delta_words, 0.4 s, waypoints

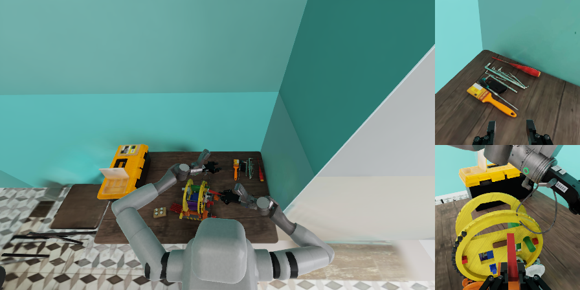R 2 944 398, -90 26 35, 38 7 92, 12. L -7 935 591, 80 44 40, 48 -9 -87, 40. Camera 1192, -1 77 64, 100 1 0

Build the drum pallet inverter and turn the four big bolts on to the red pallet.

R left 16 down 15 near 14 tipaway 2 ccw 7 tipright 1 close 12 L tipaway 0 open 1
